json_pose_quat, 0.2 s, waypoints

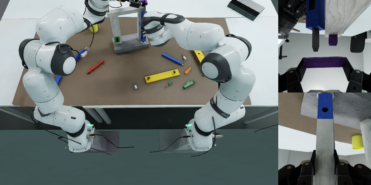R 632 -36 184, 62 48 -62, -61 79 0, 29. L 652 -26 380, 20 -88 -42, 97 23 0, 71. Camera -226 3 1034, 40 0 -92, -1 -100 0
{"right": {"position": [0.632, -0.036, 0.184], "rotation": [0.414, -0.290, 0.851, 0.140], "gripper": 0.029}, "left": {"position": [0.652, -0.026, 0.380], "rotation": [0.420, 0.523, 0.661, -0.336], "gripper": 0.071}}

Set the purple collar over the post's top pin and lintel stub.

{"right": {"position": [0.630, -0.036, 0.181], "rotation": [0.411, -0.294, 0.852, 0.139], "gripper": 0.000}, "left": {"position": [0.652, -0.027, 0.374], "rotation": [0.418, 0.527, 0.660, -0.335], "gripper": 0.031}}
